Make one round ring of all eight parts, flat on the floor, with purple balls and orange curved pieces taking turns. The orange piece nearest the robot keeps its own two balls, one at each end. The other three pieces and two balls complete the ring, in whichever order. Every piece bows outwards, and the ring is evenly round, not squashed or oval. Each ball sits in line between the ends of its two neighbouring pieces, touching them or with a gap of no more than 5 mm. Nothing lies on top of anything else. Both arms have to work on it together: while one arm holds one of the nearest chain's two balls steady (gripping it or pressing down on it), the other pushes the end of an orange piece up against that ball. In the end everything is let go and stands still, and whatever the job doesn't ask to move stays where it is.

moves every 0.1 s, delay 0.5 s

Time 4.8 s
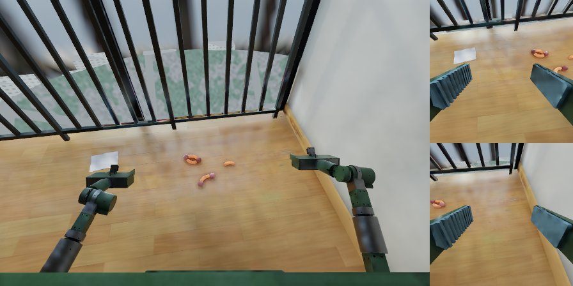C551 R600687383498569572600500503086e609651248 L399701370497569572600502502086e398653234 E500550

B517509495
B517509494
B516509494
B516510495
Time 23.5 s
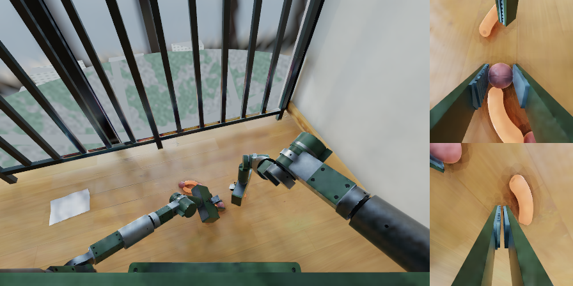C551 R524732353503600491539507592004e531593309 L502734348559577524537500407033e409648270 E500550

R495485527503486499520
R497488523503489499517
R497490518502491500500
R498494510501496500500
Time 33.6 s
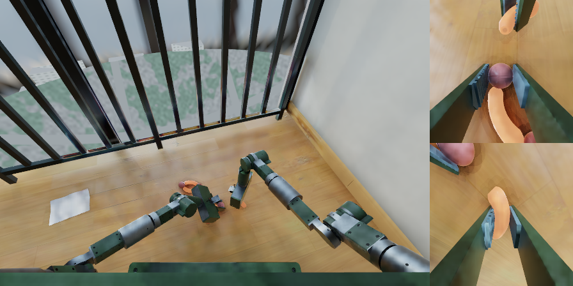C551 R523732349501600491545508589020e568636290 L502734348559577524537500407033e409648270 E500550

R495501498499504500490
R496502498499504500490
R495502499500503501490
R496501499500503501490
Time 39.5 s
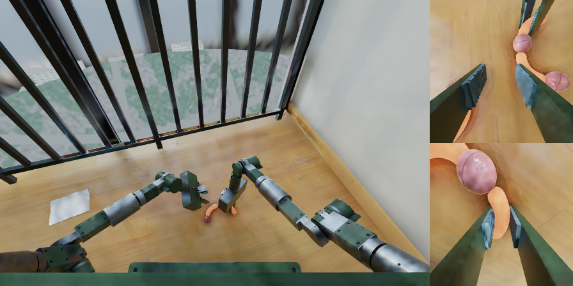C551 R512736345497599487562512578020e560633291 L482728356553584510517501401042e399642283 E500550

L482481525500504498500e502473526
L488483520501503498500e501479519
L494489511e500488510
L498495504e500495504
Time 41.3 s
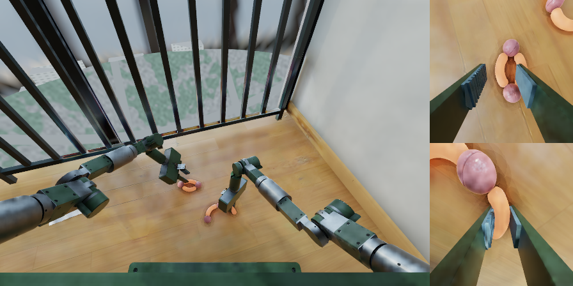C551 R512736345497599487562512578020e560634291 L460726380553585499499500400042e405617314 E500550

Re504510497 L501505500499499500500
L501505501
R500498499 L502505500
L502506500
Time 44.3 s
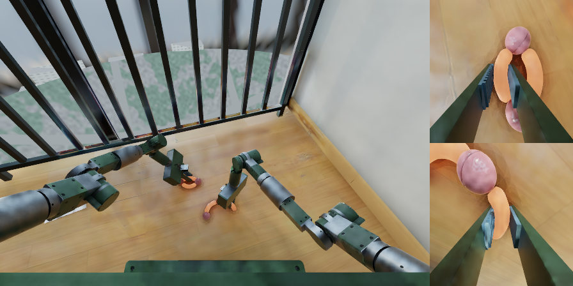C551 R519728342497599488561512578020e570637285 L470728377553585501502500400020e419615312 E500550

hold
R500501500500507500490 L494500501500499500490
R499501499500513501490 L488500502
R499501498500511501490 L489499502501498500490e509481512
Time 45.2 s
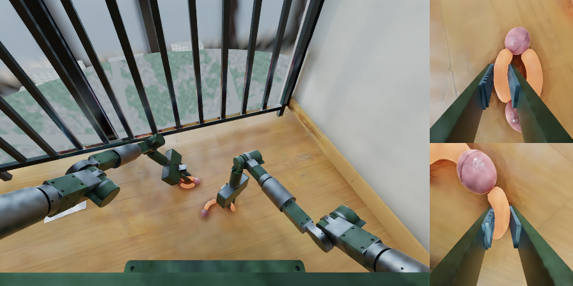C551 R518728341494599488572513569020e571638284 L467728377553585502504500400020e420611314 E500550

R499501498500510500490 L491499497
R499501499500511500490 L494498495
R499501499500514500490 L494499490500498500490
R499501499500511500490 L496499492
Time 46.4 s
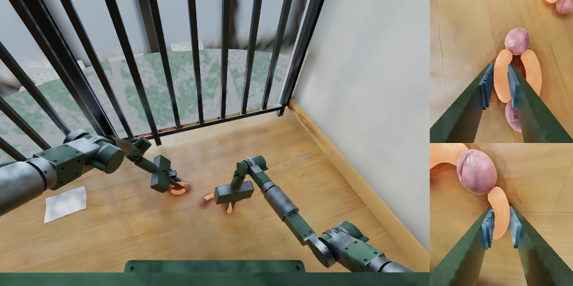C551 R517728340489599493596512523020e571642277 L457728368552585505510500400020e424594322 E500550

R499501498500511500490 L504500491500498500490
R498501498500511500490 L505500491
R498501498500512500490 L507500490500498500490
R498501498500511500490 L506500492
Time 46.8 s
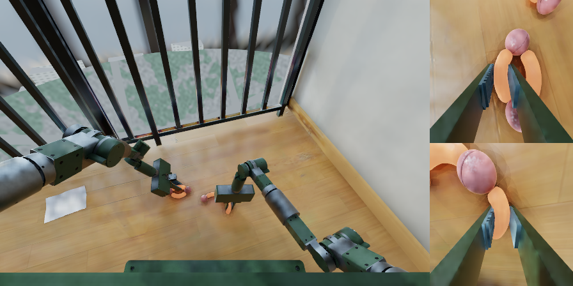C551 R517729339488599495599513506020e571643274 L458728364552585506512500401020e425590324 E500550

R499501499500511500490 L506500492
R498501499500513500490 L507501491500498500490
R498501498500511500490 L507501492
R498501498500510500490e502503496 L507500492
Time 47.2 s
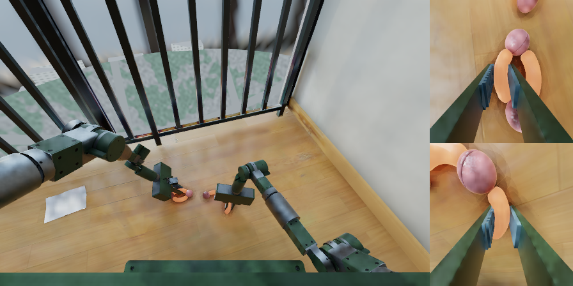C551 R517729339487599498598512485020e570644270 L461727358552585508515500401020e426587324 E500550

R499501499500513500490e502503496 L508501491500498500490
R498501499500511501490 L507501493
R499501499500510500490 L508500493
R499501498500513500490 L509500493501498500490
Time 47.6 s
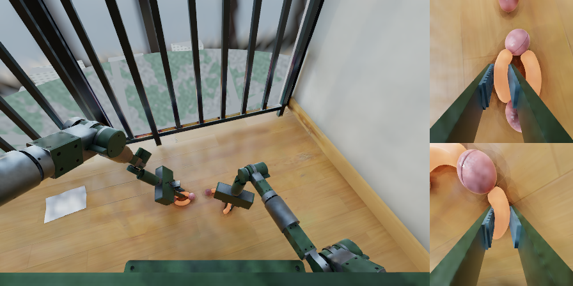C551 R516729339487599500595512470020e569645268 L463728355552585508516500401020e427586325 E500550

R499501498500511500490 L508501493
R498501498500510500490 L508501494
R498501499500513500490 L510501493500498500490
R499501498500511500490 L508501494
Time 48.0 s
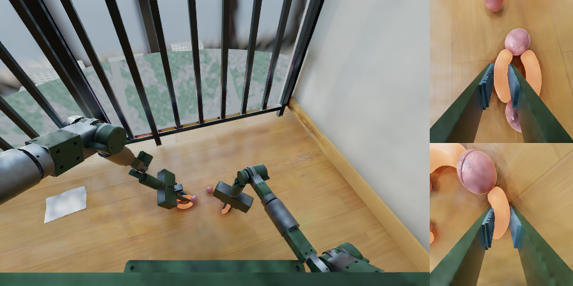C551 R516729338487599503588513454020e569646266 L467728351552585509518499402020e428584325 E500550

R498501499500511500490 L508501494
R498501499500512501490 L510501494500498500490
R498500498500510501490e502502497 L509501495e490501501
R499501498500510500490e502502499 L508500496e489502501
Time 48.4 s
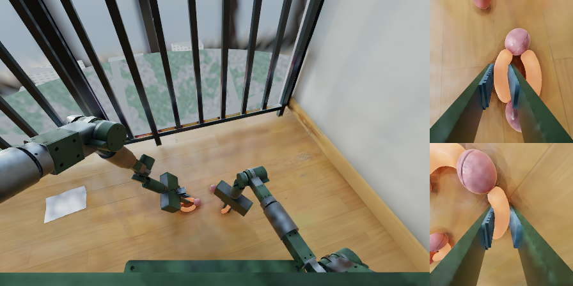C551 R516729338488599505578513438020e567646263 L471728347551585511520500402020e428584325 E500550

R499501499500510500490 L507500497
R499501500500509500490 L507501497
R499501499500507500490 L507501497
R499500499500504500490 L506501498
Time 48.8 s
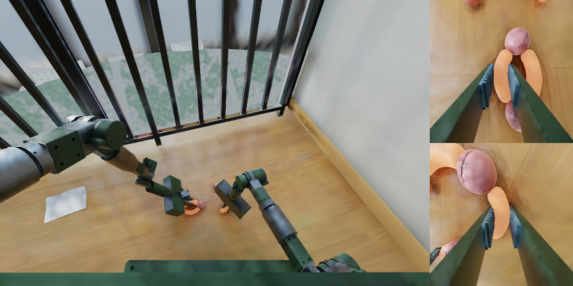C551 R514729337488599508564513424020e565647261 L477728344552585512523500403020e428584325 E500550

L506501498e492504500
L505501498e490504501
Re506502504 L504501499
Re507502504 L503502499
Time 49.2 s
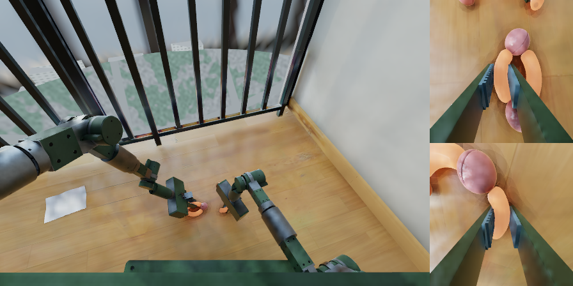C551 R515729337490599509553513416020e565647260 L478728342551585512523500403020e426584325 E500550

L504501499
L503501500e492504500
L503501500e490504500
L504501500
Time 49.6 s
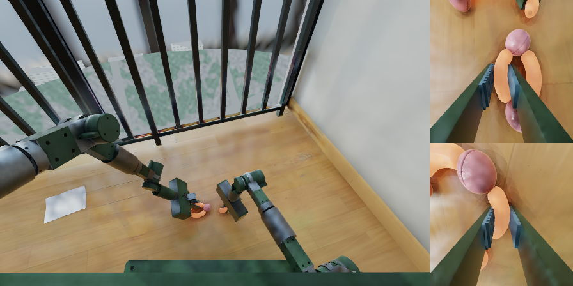C551 R514729336490599509552513416020e565647259 L481727341551585512522500403020e425585325 E500550

L502501500
L504501499
L504501499
Re506501504 L504501499e493504500
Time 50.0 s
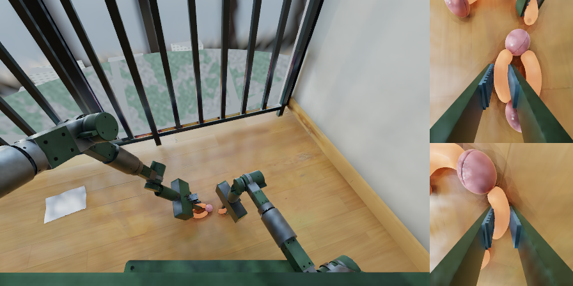C551 R514730336489599509552513416020e566647259 L483727341552585512522500403020e424585325 E500550

Re506502504 L504501500e493505500
L504501500
hold
hold
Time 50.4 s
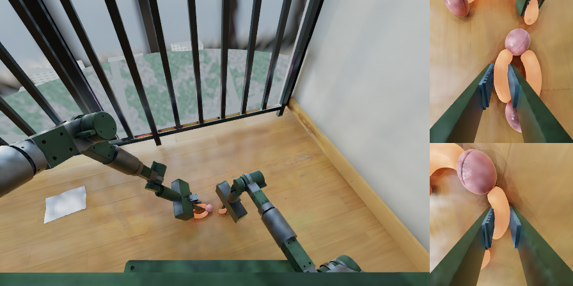C551 R514730336490599509552513416020e566647260 L484728340551585512523500403020e422586325 E500550

hold
hold
hold
hold
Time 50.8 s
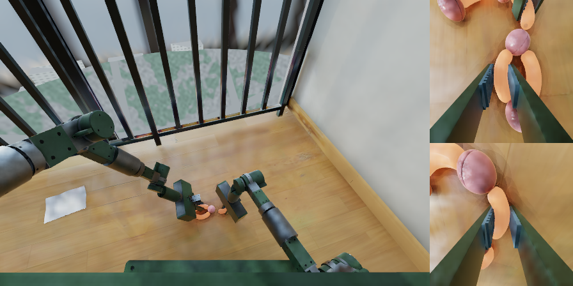C551 R514730336489599509552513416020e567647260 L486728340551585512522500403020e421587325 E500550

hold
L502500500
L504501499
L504501499
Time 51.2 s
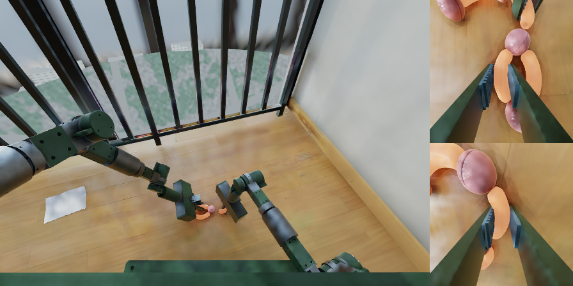C551 R514730336490599509552513416020e568648260 L486728339551585512523500403020e422587325 E500550

L505500499
L504500500
L504500499e495503500
L504501499e494504500
L505500500
L504500498
Re506501503 L504500498
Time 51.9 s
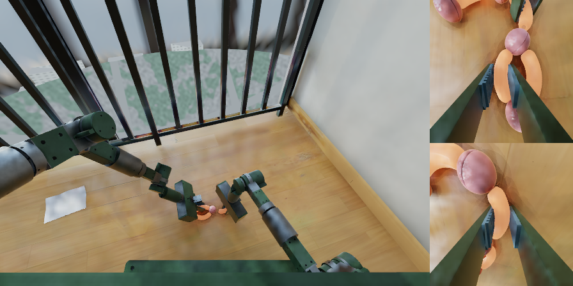C551 R514730336490599509552513416020e568648260 L488728339551585512522500403020e422587324 E500550

R500500500e506501504 L504501499
L502501500
hold
hold
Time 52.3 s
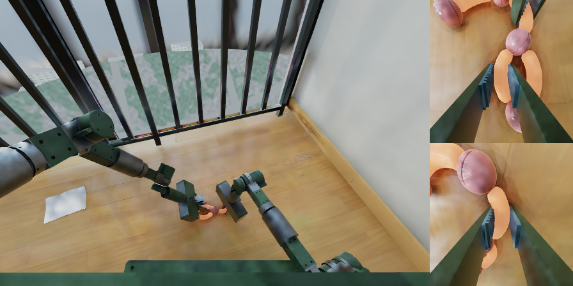C551 R514730336490599509552513416020e568648261 L489728339551585513523501403020e422588324 E500550

hold
L498501502500498501490
R500501500501500501490 L494502505500496501490
R500501500502499501490 L494502508500496501490
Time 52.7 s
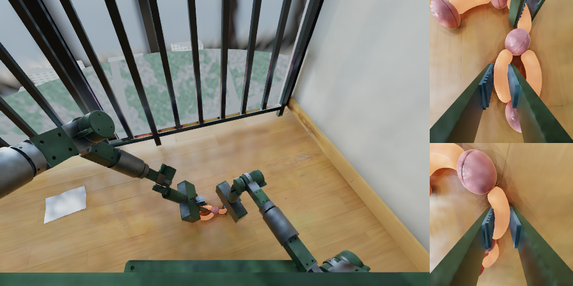C551 R514730336490599509552513416020e569648261 L490728338551585512523500403020e422588324 E500550

L496501511
R500501500502500501490 L498501512500497500490
R500502500 L498501515500495500490
R500502499 L499501510500495500490
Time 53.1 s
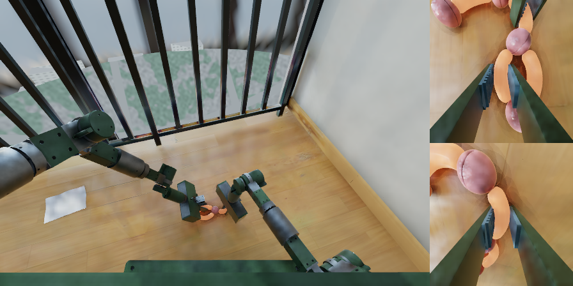C551 R514729336489599509552514415020e569648261 L490728340550585514525500403020e422588324 E500550

L500500509500496500490
R500501500502500501490 L499501512500494500490
L499501509500496500490
R500501500501500501490 L500501509500496500490
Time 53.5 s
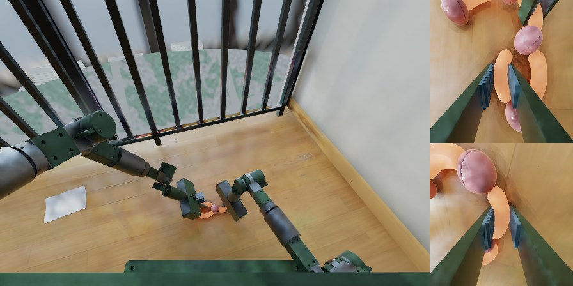C551 R514729337488599512552516416020e570648261 L489728343549586515529500404020e423588324 E500550

L501500512500495500490
R500501500502500501490 L500501509500496500490
L502501508500497500490
L502501509500496500490
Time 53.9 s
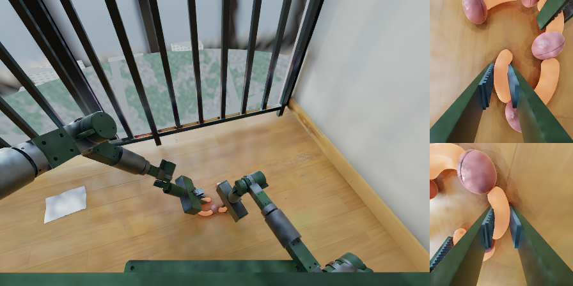C551 R514729337488598513552518416020e571649260 L488728348548586519537500407020e423588324 E500550

R500500501501500501490 L501501509500496501490
L501501508500496500490
R500501499502500501490 L503500508500496500490
L501501507500496500490
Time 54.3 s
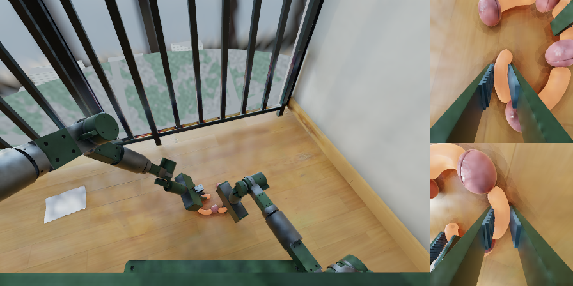C551 R514729337487598514551519416020e571649259 L488728352547586522543500409020e425588324 E500550

Re505502501 L502501506500497500490
L500501503
L501500503501499501490
L501501505501498500490
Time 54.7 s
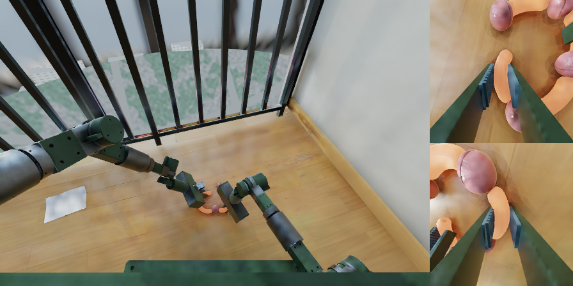C551 R514729337486598516552521417020e572649258 L489728356545586525549499413020e428588323 E500550

R499500500501500501490 L501501505500497500490
L501501504e508499499
L501501504500498500490
L502501504
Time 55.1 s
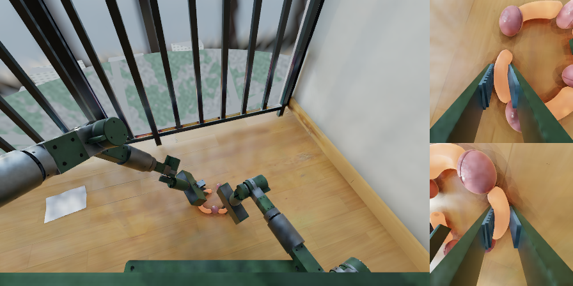C551 R514730336486598516552521417020e573650257 L490728358544586526552500414020e429588323 E500550

L501501504500498500490
R500501500501500501490 L502501504500497501490
L501501504
L502501504500498500490
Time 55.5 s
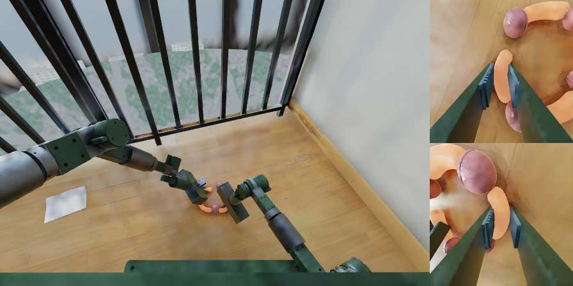C551 R514729337485597517551522417020e573650257 L490728360543586528554500416020e431589322 E500550

L503501504500497500490
R500500500501500501490 L502501503
hold
hold
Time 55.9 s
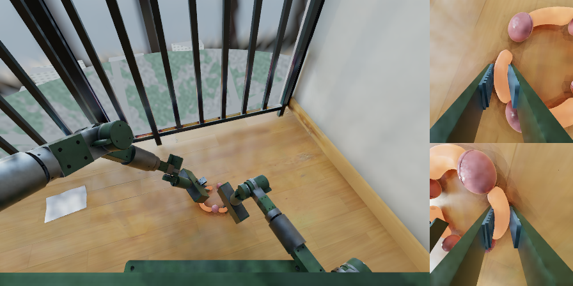C551 R514729337485597518551523417020e574650257 L491728362542586529557500418020e433588322 E500550

hold
hold
R500501501 L503501501500502499490
L506501502501505499490
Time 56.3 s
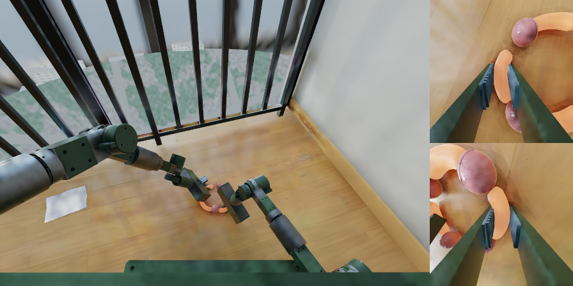C551 R514729337484597518551524417020e574650256 L492728363541586531560500420020e436588321 E500550

R499501500 L506501501501506499490
L506501501500505499490
L506501501500504499490
L506500501501504499490
L504501501500504500490
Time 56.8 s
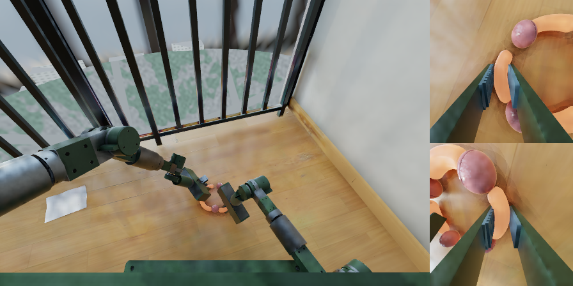C551 R514729337484597518551524417020e574650256 L493728364543585530557500418020e438589320 E500550

R499501500 L503501501
L503501501
R500501501501500499490 L504501502e499503499
L504501502e499503499
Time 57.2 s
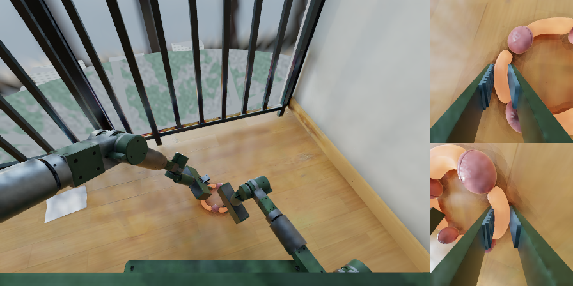C551 R514729337484597519551524417020e574650256 L495728365545585528552500415020e441589319 E500550

R499501500 L502501503
L504500502
L505500501
L504501502
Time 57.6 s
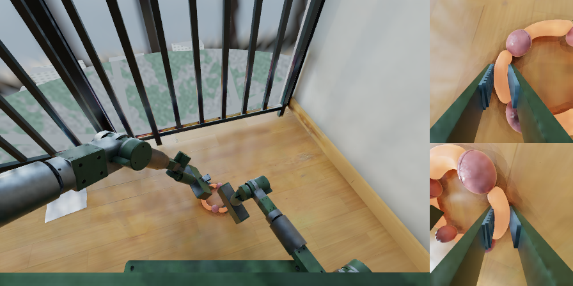C551 R514729337484597519551524417020e574650256 L496728366546585527550500413020e444590318 E500550

L502501501
hold
hold
hold
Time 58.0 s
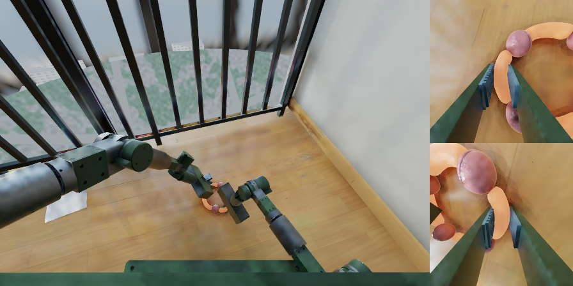C551 R514729337485597519551524418020e574650256 L498728366546585527550500413020e445590317 E500550

hold
R500500500500500500514 L500501500501500500514
R500500500500500500510 L500501500501500500510
hold
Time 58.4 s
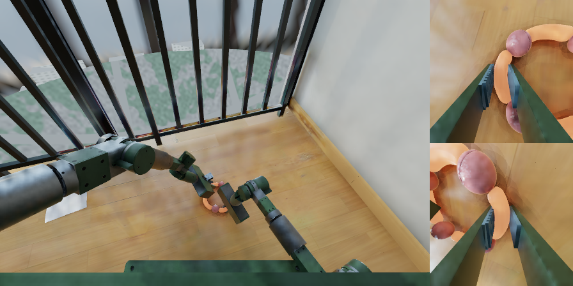C551 R514729337485597519551524418020e574650256 L498728367546585527550500413020e445591317 E500550

hold
hold
hold
hold
R501495499 L497495499
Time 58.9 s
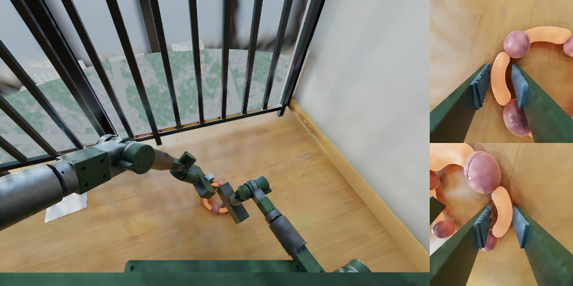C551 R514729338485597520551525418030e574650256 L499728366547584527549500413031e445591317 E500550

R502489498 L495490497
R502487498 L495488497
R502488497 L493488498
R502488497 L493488498
R502488497 L493488498
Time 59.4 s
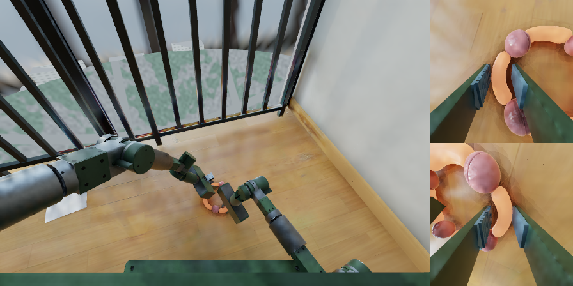C551 R514729337485597520551525418029e574650256 L499728366546584527549500413030e445590317 E500550

R502490498 L495490499
R502489498 L495490499
R502488498 L495488498
R502488498 L495487499
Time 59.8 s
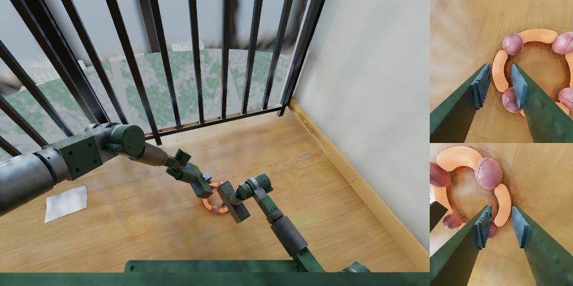C551 R514722336484597519552525418029e575651255 L496722364546584527549500413030e439584322 E500550

R502487498 L494488499
R502487498 L494488499
R502487498 L495487498
R502488498 L495488498
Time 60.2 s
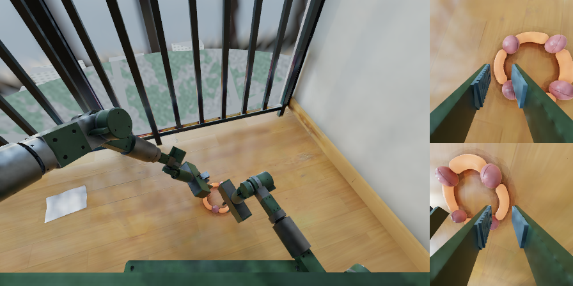C551 R514717335484597519552525418029e575651254 L494717363546585527550500413030e432579325 E500550

R502491499 L496491500
R501496500 L498496501e499495501
hold
hold
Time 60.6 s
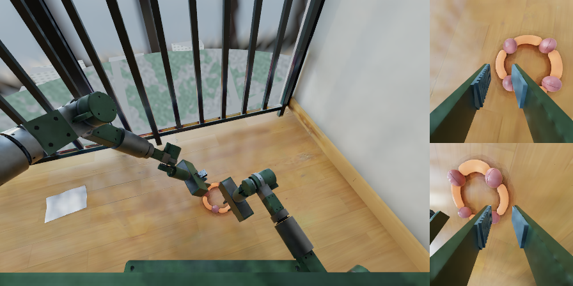C551 R515712334484597519552525418029e576651253 L492713362546585527550500413030e427575327 E500550

hold
hold
hold
hold
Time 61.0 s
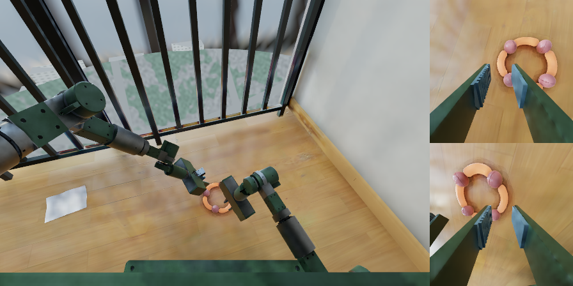C551 R516709333484597519552525418029e576651253 L490710362546585527550500414030e423573328 E500550

hold
hold
hold
hold
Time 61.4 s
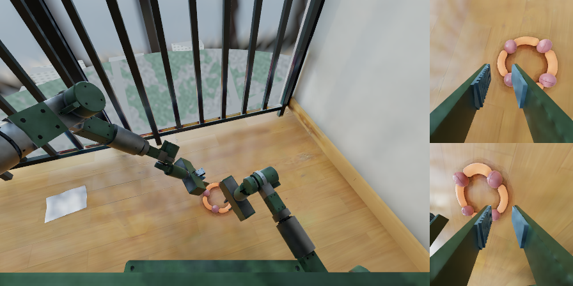C551 R516709333484597519552525418029e576651253 L490710362546585527550501413030e423573328 E500550

hold
hold
hold
hold
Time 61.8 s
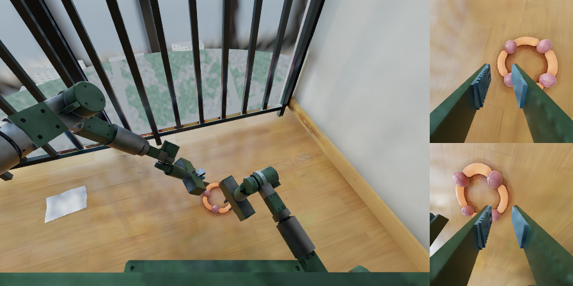C551 R516708333484597519552525418029e576651253 L490710362546585527550501413030e423573328 E500550

hold
hold
hold
hold
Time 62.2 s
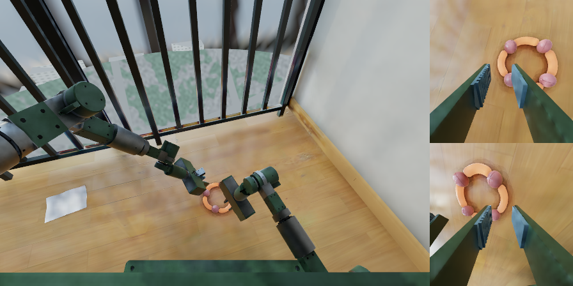C551 R516708333484597519552525418029e576651253 L490710362546585527550501413030e423573328 E500550

done
